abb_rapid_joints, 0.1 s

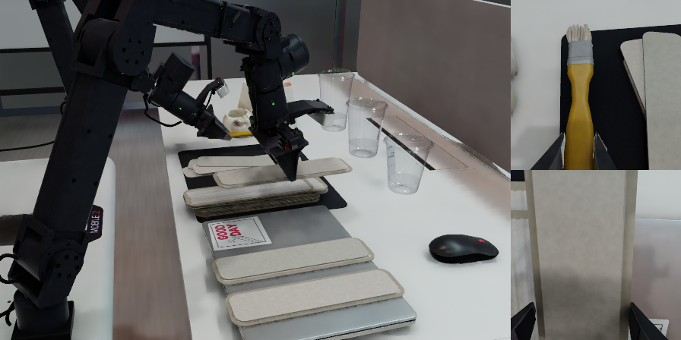R joints 35 115 100 -61 8 29, 373 -64 103, 25 2 -97, 10 -99 0, 69. L joints -3 76 16 26 1 2, 327 280 43, 80 -6 -59, -8 -100 0, 22. Camera 143 -899 475, 19 90 -40, 98 -21 0
T_ROB_R: MoveAbsJ [35.1,114.5,100.2,-61.1,8.4,28.9], vmax, fine, tool0;
T_ROB_R: g_MoveTo 69.2;
T_ROB_L: MoveAbsJ [-3.5,76.4,16.0,26.3,0.5,1.6], vmax, fine, tool0;
T_ROB_L: g_MoveTo 21.6;

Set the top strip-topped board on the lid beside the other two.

T_ROB_R: MoveAbsJ [34.1,113.6,99.9,-61.7,8.3,27.8], vmax, fine, tool0;
T_ROB_R: g_MoveTo 63.2;
T_ROB_L: g_MoveTo 0.0;
